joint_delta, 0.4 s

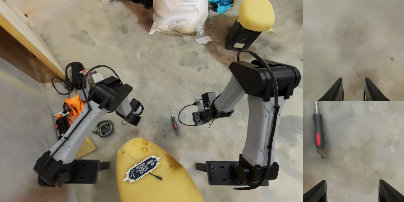R joints 7 142 40 21 -1 -5, 266 -272 222, 14 4 -99, 21 -98 -1, 57. L joints -32 173 75 16 4 -3, 285 121 92, 8 -13 -99, -49 -87 7, 24. Camera 50 2 997, 39 1 -92, 1 -100 0

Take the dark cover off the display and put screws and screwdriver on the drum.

R500500500500500500501 L421514624405469489507
